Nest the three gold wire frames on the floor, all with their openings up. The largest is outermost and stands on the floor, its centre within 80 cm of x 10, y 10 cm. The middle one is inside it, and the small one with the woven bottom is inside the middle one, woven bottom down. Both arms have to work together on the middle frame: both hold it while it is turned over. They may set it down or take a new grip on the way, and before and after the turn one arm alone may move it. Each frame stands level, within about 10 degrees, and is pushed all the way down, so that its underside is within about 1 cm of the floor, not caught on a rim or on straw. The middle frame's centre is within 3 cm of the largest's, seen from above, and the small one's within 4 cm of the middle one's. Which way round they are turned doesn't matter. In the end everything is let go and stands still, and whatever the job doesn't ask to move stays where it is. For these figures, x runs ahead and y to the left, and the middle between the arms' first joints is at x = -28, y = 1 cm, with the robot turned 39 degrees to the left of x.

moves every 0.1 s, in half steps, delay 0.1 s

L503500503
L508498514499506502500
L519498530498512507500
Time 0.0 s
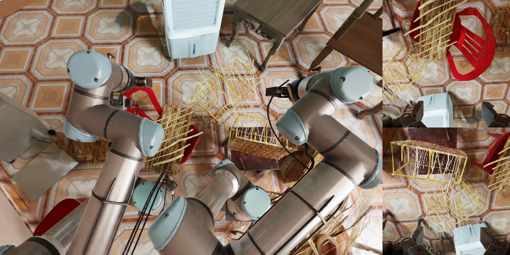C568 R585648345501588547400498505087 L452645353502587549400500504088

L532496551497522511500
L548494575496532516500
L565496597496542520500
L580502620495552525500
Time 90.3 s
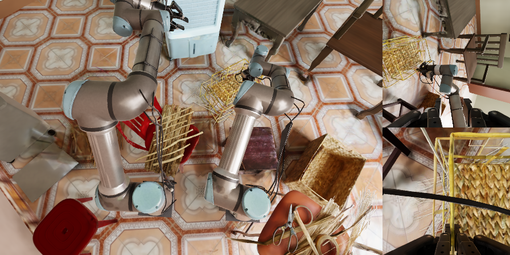C568 R606794450495599486448510585008 L498661449587549507548413515037

R498548501
R498548501
R498548499
R498548499
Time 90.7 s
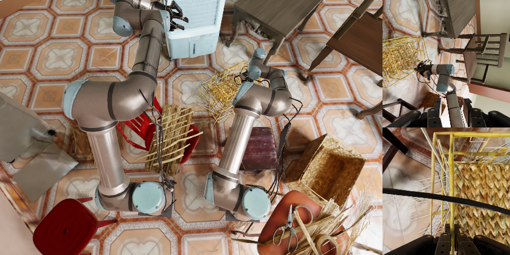C568 R605800450495599486448510585008 L498661449587549507548413515037

R498548499
R499548498
R499548498
R499548498
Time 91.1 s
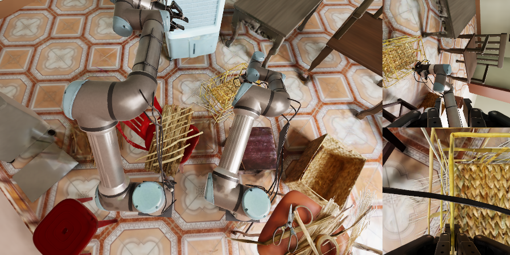C568 R605806449495599486448510585008 L498661449587549507548413515037

R499548498
R499550498
R498550499
R498550499
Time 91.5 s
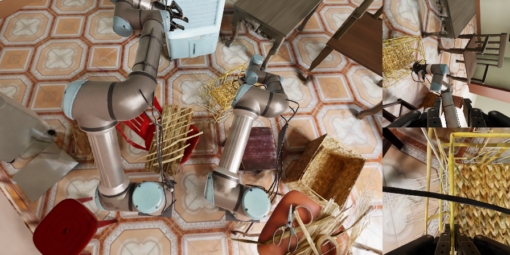C568 R605812449495599486448510585008 L498661449587549507548413515037

R498548499
R500548500
R500548500
R501548502
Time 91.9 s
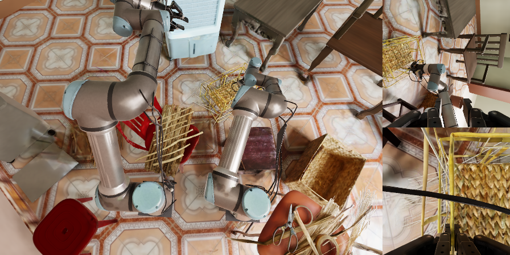C568 R604817448495599486448510585008 L498661449587549507548413515037

R501548502
R501548502
R501544502
R501540502
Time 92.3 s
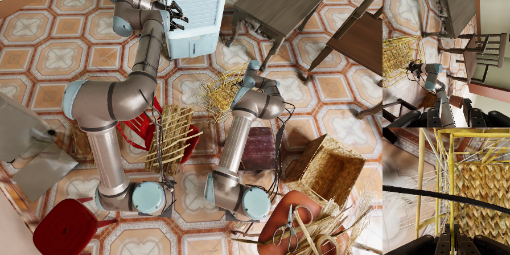C568 R604823448495599486448510585008 L498661449587549507548413515037

R501532502
R501526502
R501520502
R501514502
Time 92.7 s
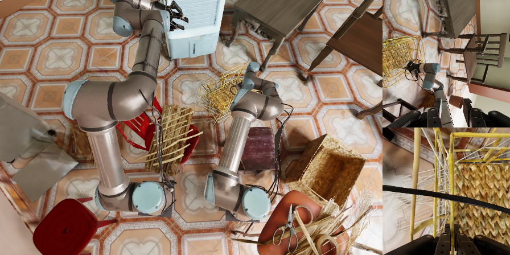C568 R604827448495599486448510585008 L498661449587549507548413515037

R501508502500500500514
R501504502500500500507
R501502502500500500507
R501502502500500500507
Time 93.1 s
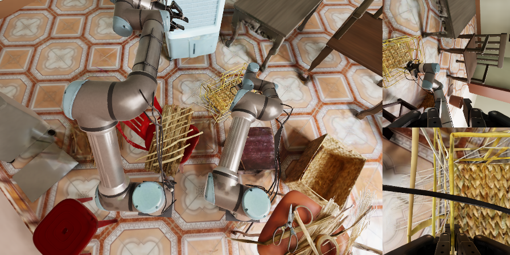C568 R604828448495599486448509585010 L498661449587549507548413515037

R500492500500500500505
R500484500
R500456500
R500430500
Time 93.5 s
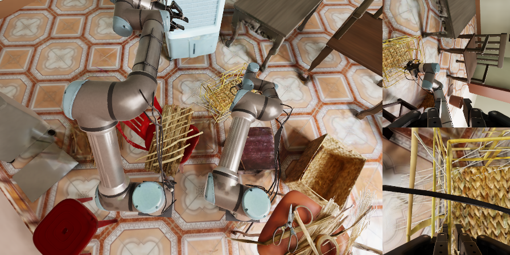C568 R604828448495599486448510585014 L498661449587549507548413515037

R501390502
R500360500
R500346500500500500514
R500340500500500500514
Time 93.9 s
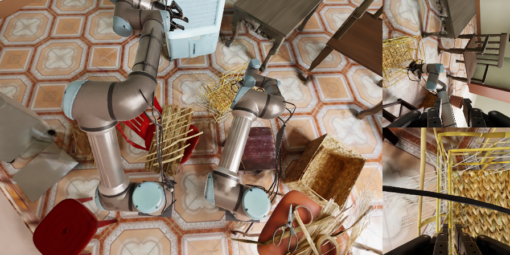C568 R604815449495599486448510585014 L498661449587549507548413515037

R500356500500500500525
R499374498500500500525
R499406498500500500518
R499432498500500500511
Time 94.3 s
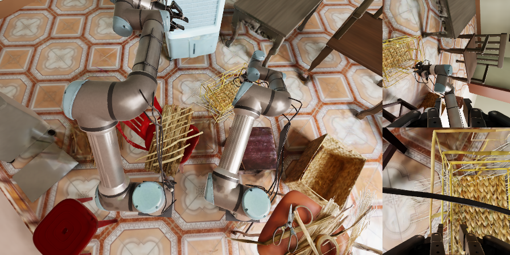C568 R604799449495599486448510585034 L498661449587549507548413515037

R499456498500500500506
R500472500
R500484500
R500490500
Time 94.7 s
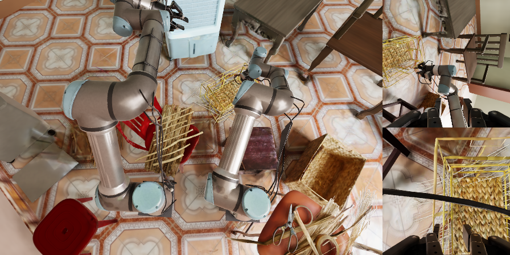C568 R604794449495599485448510585039 L498661449587549507548413515037

R500492500
R500492500
R500494500
R500496500
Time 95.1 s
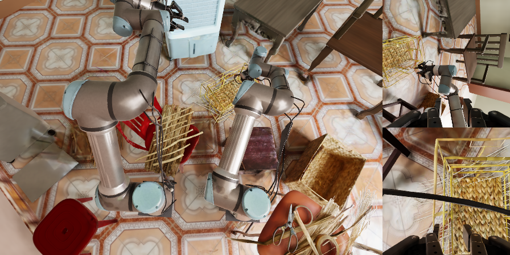C568 R604793449495599486448510585040 L498661449587549507548413515037

hold
hold
hold
hold
